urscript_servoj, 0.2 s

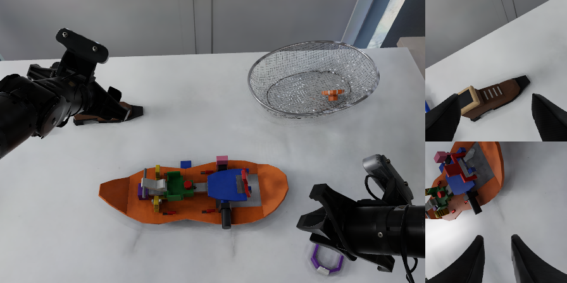R joints 6 77 -36 52 43 1, 260 -160 143, 32 54 -78, -42 -66 -63, 25. L joints -17 110 -79 23 17 -8, 522 190 175, 76 -5 -65, -34 -88 -32, 69. Camera 83 -6 643, 56 -2 -83, -3 -100 0
servoj([0.1039, 1.3358, -0.6296, 0.9052, 0.7473, 0.0093]) # right
rq_move(190) # right
servoj([-0.3014, 1.9190, -1.3795, 0.3967, 0.2977, -0.1372]) # left
rq_move(79) # left

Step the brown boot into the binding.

servoj([-0.0277, 1.2368, -0.4817, 1.2034, 0.6717, -0.1892]) # right
rq_move(187) # right
servoj([-0.1919, 2.0992, -1.7714, 0.1748, 0.7059, -0.2197]) # left
rq_move(78) # left
